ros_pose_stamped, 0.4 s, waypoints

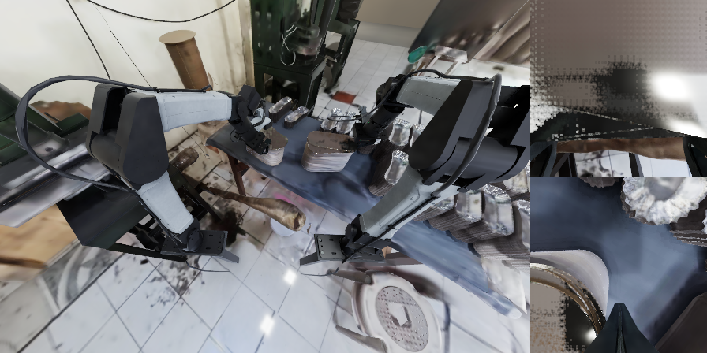R 364 -342 110, 19 -1 -98, -4 -100 0, 0. L 363 63 100, 30 -25 -92, -65 -76 0, 98. Camera -84 4 545, 55 4 -83, 4 -100 -2
right_pose: {position: {x: 0.3637, y: -0.3422, z: 0.1104}, orientation: {x: 0.995, y: -0.022, z: 0.093, w: 0.002}}
right_gripper: {position: 0.0000}
left_pose: {position: {x: 0.3633, y: 0.0627, z: 0.0997}, orientation: {x: 0.920, y: -0.339, z: 0.187, w: 0.068}}
left_gripper: {position: 0.0975}

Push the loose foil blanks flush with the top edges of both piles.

right_pose: {position: {x: 0.3607, y: -0.3290, z: 0.1146}, orientation: {x: 0.994, y: -0.034, z: 0.102, w: 0.014}}
left_pose: {position: {x: 0.3475, y: 0.0699, z: 0.1134}, orientation: {x: 0.917, y: -0.339, z: 0.191, w: 0.083}}
left_gripper: {position: 0.0982}
